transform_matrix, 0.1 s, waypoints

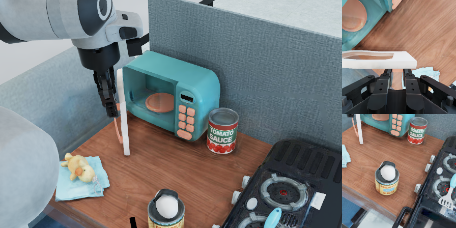R 377 137 126, 7 -6 -100, -72 -70 0, 17. Camera -112 -348 613, 66 45 -60, 57 -82 0
matrix: 0.695 -0.716 0.066 0.377 -0.713 -0.698 -0.063 0.137 0.091 -0.003 -0.996 0.126; gripper: 0.017

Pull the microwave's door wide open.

matrix: 0.476 -0.878 0.046 0.360 -0.875 -0.478 -0.078 0.171 0.091 -0.003 -0.996 0.128; gripper: 0.000
